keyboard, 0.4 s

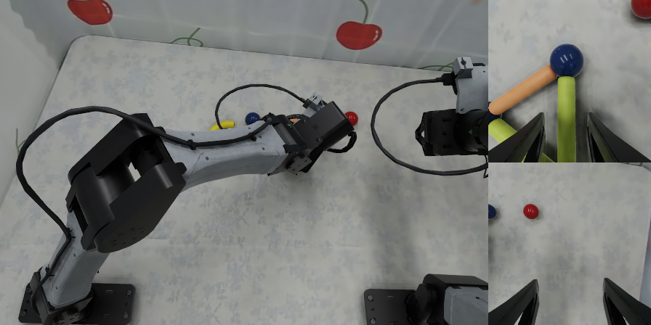R 323 515 279, 0 89 46, 100 -3 5, 62. L 100 663 344, 12 81 57, 82 24 -51, 42. Camera 696, -1 92 40, 100 1 0

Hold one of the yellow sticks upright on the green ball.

R> d6 r18 w15 k5 q25 l4 L> r8 s3 l1
